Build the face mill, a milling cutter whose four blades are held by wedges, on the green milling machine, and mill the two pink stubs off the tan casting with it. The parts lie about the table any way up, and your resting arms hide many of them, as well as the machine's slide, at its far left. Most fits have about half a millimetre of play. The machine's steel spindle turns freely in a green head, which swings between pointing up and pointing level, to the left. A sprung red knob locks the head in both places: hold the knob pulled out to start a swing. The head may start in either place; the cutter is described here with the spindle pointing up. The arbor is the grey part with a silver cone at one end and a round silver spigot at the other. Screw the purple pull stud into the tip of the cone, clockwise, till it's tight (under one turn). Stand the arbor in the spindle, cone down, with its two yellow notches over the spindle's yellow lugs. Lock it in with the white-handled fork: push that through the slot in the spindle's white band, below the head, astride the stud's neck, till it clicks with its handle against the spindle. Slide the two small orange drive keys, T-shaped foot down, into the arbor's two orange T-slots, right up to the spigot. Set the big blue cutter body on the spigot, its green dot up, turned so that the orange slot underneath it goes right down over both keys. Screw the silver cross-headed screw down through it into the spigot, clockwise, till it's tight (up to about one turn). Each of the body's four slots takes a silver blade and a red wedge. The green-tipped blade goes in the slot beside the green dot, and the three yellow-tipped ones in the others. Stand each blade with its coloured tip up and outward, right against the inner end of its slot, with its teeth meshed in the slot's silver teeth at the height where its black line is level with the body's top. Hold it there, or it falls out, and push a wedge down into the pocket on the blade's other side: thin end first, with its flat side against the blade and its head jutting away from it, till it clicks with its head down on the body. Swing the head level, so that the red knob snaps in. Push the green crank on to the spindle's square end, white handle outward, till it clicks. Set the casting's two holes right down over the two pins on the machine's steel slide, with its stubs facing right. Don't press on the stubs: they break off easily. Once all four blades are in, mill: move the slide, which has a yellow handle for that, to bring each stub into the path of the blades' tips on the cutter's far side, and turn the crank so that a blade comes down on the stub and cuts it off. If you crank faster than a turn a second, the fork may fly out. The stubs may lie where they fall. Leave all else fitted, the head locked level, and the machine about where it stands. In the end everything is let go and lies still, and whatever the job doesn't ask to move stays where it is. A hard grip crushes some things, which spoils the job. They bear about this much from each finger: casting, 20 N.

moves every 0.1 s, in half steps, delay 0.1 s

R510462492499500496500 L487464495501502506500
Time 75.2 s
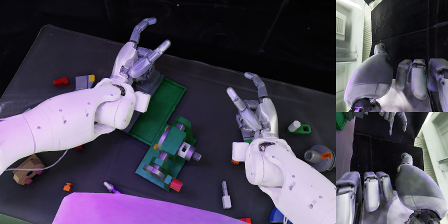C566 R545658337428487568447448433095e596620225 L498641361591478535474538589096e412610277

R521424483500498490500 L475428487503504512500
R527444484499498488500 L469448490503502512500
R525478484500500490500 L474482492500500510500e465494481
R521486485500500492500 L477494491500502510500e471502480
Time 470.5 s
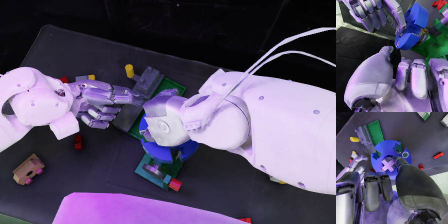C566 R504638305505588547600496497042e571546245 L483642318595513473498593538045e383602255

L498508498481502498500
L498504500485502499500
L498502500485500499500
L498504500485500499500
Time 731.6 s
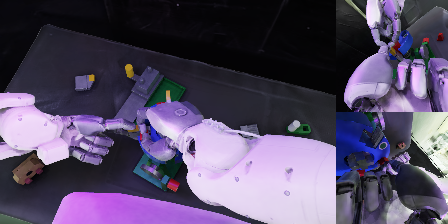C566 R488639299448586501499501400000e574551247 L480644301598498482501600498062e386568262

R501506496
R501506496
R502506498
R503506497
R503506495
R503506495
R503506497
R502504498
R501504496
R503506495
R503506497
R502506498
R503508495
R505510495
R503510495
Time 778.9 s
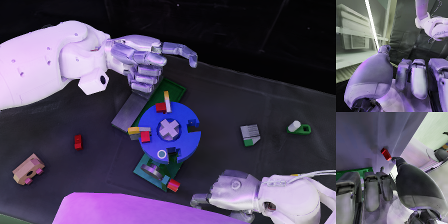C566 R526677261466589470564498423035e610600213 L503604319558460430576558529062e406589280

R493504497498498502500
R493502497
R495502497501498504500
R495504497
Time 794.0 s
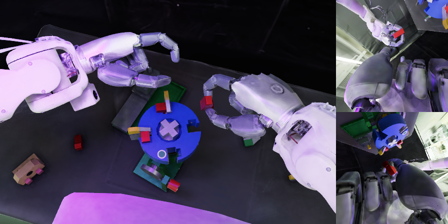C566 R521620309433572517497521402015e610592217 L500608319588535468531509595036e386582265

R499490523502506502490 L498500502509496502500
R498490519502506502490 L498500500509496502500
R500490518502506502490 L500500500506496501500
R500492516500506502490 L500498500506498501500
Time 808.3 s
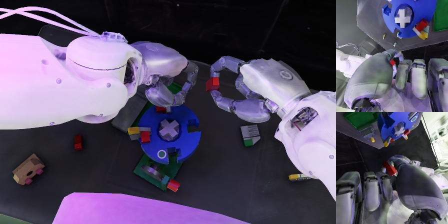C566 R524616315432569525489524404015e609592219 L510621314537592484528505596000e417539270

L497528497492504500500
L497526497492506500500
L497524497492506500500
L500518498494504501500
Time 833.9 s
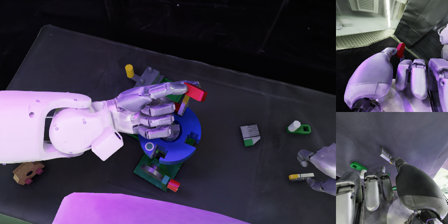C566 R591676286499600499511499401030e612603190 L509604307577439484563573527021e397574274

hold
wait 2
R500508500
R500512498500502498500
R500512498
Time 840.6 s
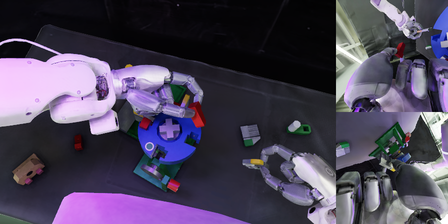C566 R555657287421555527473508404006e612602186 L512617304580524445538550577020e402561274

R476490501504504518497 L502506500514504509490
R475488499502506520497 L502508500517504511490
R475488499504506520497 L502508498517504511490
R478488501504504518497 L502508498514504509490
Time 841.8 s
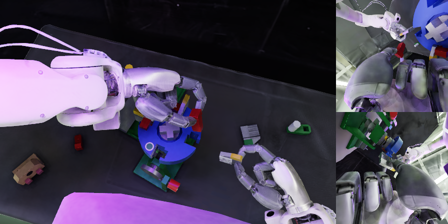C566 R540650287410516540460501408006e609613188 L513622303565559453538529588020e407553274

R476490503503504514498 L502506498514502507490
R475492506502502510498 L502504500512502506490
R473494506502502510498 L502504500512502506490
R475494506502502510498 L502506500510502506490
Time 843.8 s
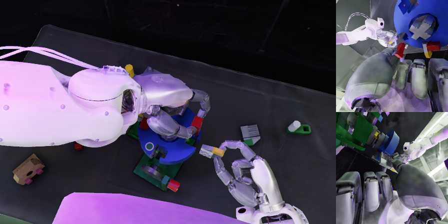C566 R529647290411500545455497411006e603624189 L515629302547584473542505591020e415547274

Re492510494 L502508500504502501490
L500508500
L500506500502500502490
L500506498503500503490
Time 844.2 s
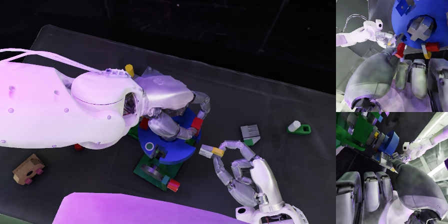C566 R529647290410500545456496411006e602624188 L515630302546585475543503590020e416546274

L500508498
L500508500504500501490
L500504502
hold
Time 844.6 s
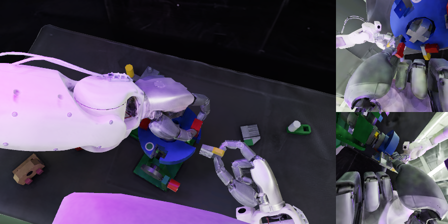C566 R529647290411500545455497411006e602625188 L515632301545586477543502590020e417546275

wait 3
R497498503500502502498
R495498503499506504498
R497498503497506503498
hold
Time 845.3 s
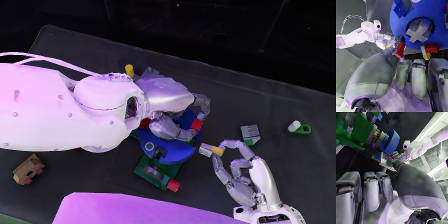C566 R528647290412499547453495412006e602625188 L515632302545587477543502590020e417546275

hold
hold
hold
R497500503
R495500503
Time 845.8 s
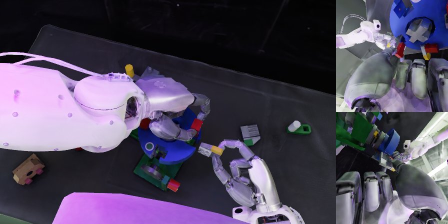C566 R528647290412499547453494412006e602626188 L515632302545587477543502590020e417546275

R495500503
R495500503
R494500501
R494500501
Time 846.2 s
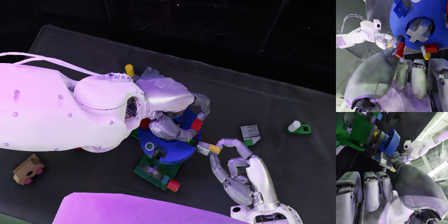C566 R527647291412499547453494412006e601626189 L515632302545587477543502590020e417546275

R493500504
R493500504
R495500503
R495500503
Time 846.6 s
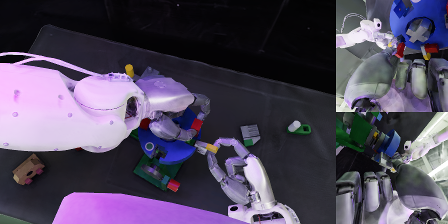C566 R526647291412499547453494412006e600627189 L515632302545587477543502590020e417546275

R495500503
R495500503
R495500503
R493500504
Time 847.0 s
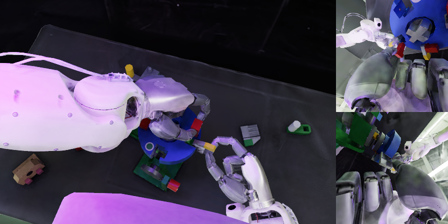C566 R525647292412499547453494412006e600628190 L515632302545587477543502590020e417546275

R493500504
R494500501
R494500501
R495500503
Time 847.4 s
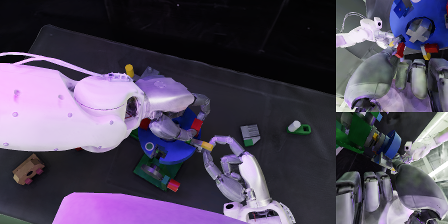C566 R523647293412499547453494412006e599629191 L515632302545587477543502590020e417546275

R493500504
R495500503
hold
hold
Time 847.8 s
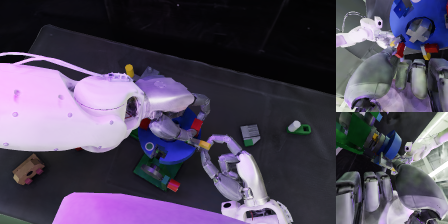C566 R522647293412499547453494412006e599630191 L515632302545587477543502590020e417546275

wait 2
R498500500 L500502498
R496500499 L499504496
L497506495502500498490
R498500498 L497506495
R496500499 L497506497502498498490
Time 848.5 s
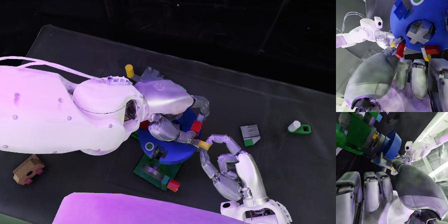C566 R522647293412499547453495412006e599630192 L515633301545586478543501590020e417546275

L500504498
R496500501
R496500501
R494500501
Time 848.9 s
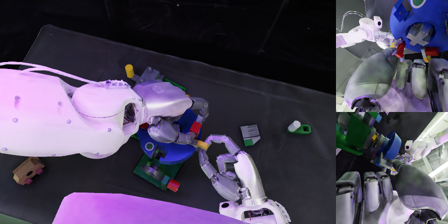C566 R521647293412499547453494412006e598630192 L514633300546586479542500591020e417547275

R495500503
hold
hold
hold
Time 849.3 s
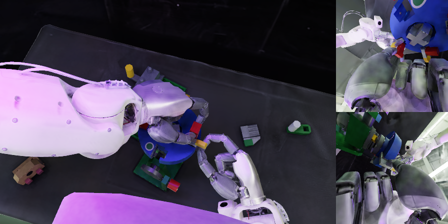C566 R520647294412499548453494412005e598631192 L514633300546586479542500591020e417547275

hold
L500502500498500498490
L502504498
L502502498
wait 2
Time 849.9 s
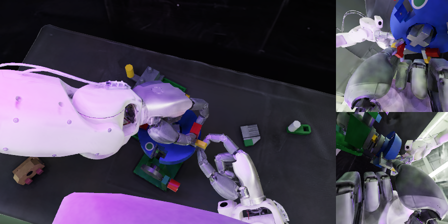C566 R520647294412499548453494412005e598631192 L514634300547585478542500591020e417547275

hold
L500502500
L500506500
L500506500
L500504500
L500506500
L500508498
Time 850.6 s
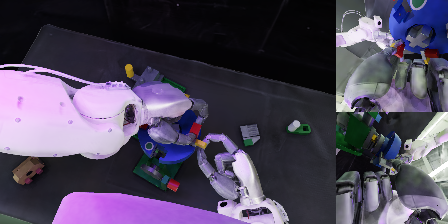C566 R520647294412499547453494412005e598631192 L514635300547585478542500591020e417548276

L500508498
L500504498
L500504498
L500506500
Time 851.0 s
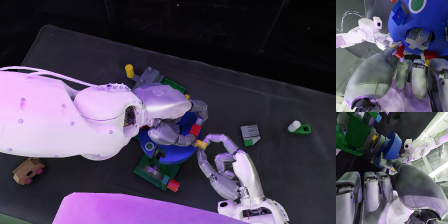C566 R520647294412499548453494412005e598631192 L514636300547585478542501591020e418548276

L500508500
L500506498
hold
hold
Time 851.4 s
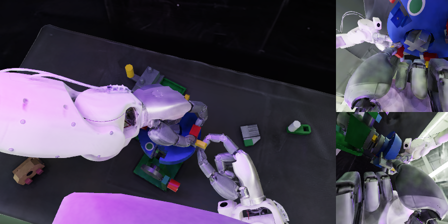C566 R520647294412499547453494412005e598631192 L514637300547585478542500591020e418549277

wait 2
L500500500500502500514
L500500500500502500514
L500500500500500500511
hold
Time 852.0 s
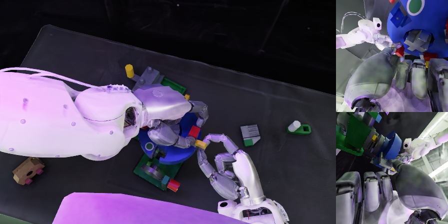C566 R520647294412499547453494412005e598631192 L514637300547585478542500591028e418549277

hold
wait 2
L500484500
L500468500
L500478502
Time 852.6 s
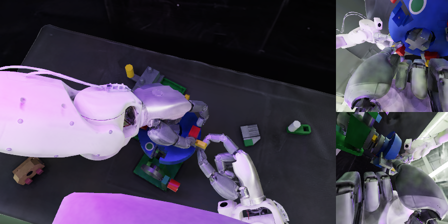C566 R520647294412499547453494412005e598631192 L514635300547585477543501591029e417548276

L500494502
hold
hold
L500486502497516507500
L500472500495530513500
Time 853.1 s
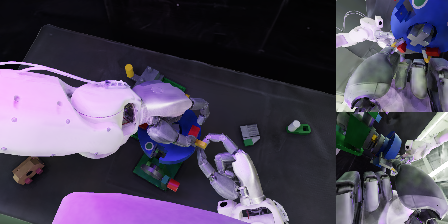C566 R520647294412499547453494412005e598631192 L514633300545586476545502589029e417547275

L500476498493534514470
L500486498493534514470
L500494500493534514500
L500498498493534514500
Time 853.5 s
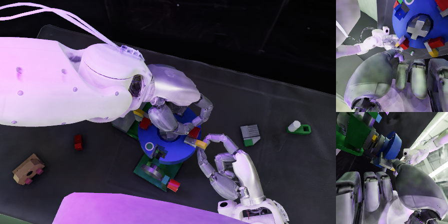C566 R520647294412499547453494412005e598631192 L514629300530588463563511577000e420544274

L500500498493534514500
L500500498493534514500
L501504496494522510500
L502508498497508505500
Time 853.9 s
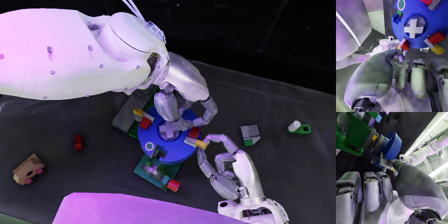C566 R520647294412499547453494412005e598631192 L514628300509588452579523556000e429545277

L500508500498506502500e496516509
L500508500498506502500e494520510
L498508500498504502500
L500506498500506502500
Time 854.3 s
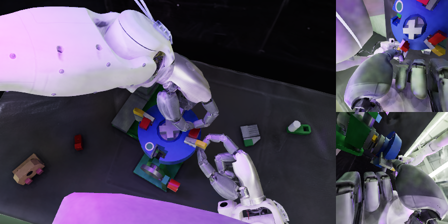C566 R520647294412499547453494412005e598631192 L514630300504587451581525552000e430548279

L500506498500506502500
L500508500498506502500e498518509
L500508500498506502500e496522511
L500508500498506502500
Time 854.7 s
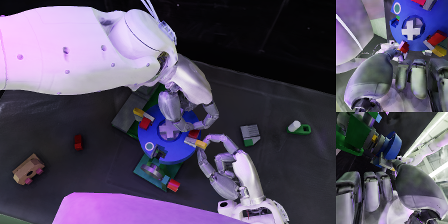C566 R520647294412499547453494412005e598631192 L514631300500587451583527548000e431549280

L500504500
hold
Le495508503
Le495508503
